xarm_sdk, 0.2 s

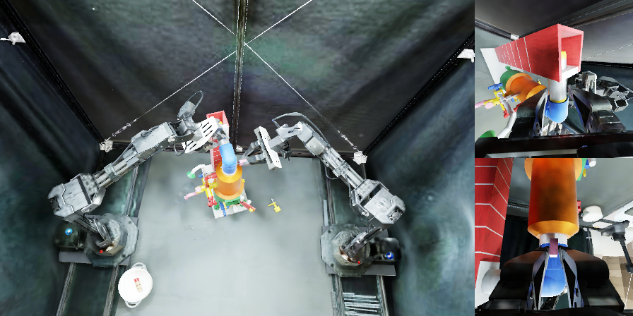R 223 -37 337, -25 73 -64, -94 -33 0, 9. L 271 43 382, 36 -62 -70, 23 -67 71, 40. Camera -207 7 1226, 44 -2 -90, 4 -100 4
right.set_servo_cartesian([223.4, -37.2, 336.8, -179.7, 50.4, -70.4])
right.set_gripper_position(128)
left.set_servo_cartesian([271.4, 43.4, 382.5, 134.6, -5.4, 24.8])
left.set_gripper_position(544)

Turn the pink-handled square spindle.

right.set_servo_cartesian([223.3, -37.2, 336.7, -179.8, 50.4, -70.4])
right.set_gripper_position(101)
left.set_servo_cartesian([271.5, 41.4, 380.1, 134.7, -5.4, 24.3])
left.set_gripper_position(463)
